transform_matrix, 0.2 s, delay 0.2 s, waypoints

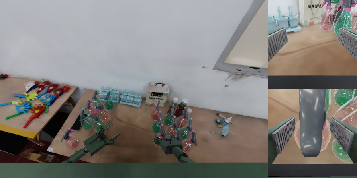R 419 -187 128, 61 7 -79, 12 -99 0, 61. L 469 126 132, 67 -72 -19, -73 -68 0, 82. Base. Camera 111 0 926, 69 0 -73, 0 -100 0
right matrix: 0.785 0.120 0.607 0.419 0.096 -0.993 0.072 -0.187 0.612 0.001 -0.791 0.128; gripper: 0.061
left matrix: 0.134 -0.731 0.669 0.469 -0.139 -0.682 -0.718 0.126 0.981 0.003 -0.193 0.132; gripper: 0.082
base: 0.000 0.000 0.000

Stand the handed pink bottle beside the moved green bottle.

right matrix: 0.785 0.122 0.607 0.416 0.097 -0.993 0.074 -0.186 0.612 0.000 -0.791 0.137; gripper: 0.054
left matrix: 0.135 -0.726 0.674 0.469 -0.138 -0.688 -0.713 0.126 0.981 0.004 -0.193 0.131; gripper: 0.085
